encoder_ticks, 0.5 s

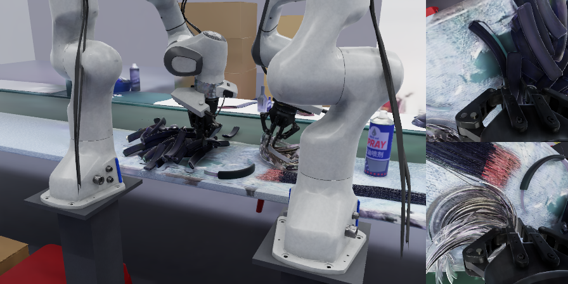R joints 27 6 -2 -148 37 148 -30, 364 -83 67, -16 29 -94, -33 88 33, 14. L joints -24 -5 -9 -163 35 156 -45, 313 133 67, 16 21 -96, 36 90 25, 24. Camera -784 -407 449, 87 39 -30, 41 -91 0
2360,2115,2024,360,2473,3726,1704,14,1780,1993,1942,194,2452,3823,1539,24

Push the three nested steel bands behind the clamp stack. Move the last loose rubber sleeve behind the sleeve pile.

2355,2003,2011,352,2382,3635,1794,0,1750,1880,1942,183,2305,3735,1664,1
